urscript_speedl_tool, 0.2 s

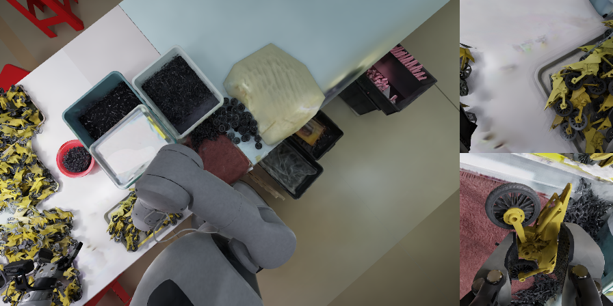R -295 822 -144, -12 99 11, -85 -16 50, 33. L -653 694 -326, -13 64 75, 99 0 17, 120. Camera 930, 0 100 5, 100 0 0

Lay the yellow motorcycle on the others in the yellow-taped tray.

speedl(in_tool([0.067, 0.048, 0.002, -0.05, 0.06, -0.19]), a=5) # right
rq_move(255) # right
speedl(in_tool([0.000, 0.000, 0.000, 0.00, 0.00, 0.00]), a=5) # left
rq_move(1) # left
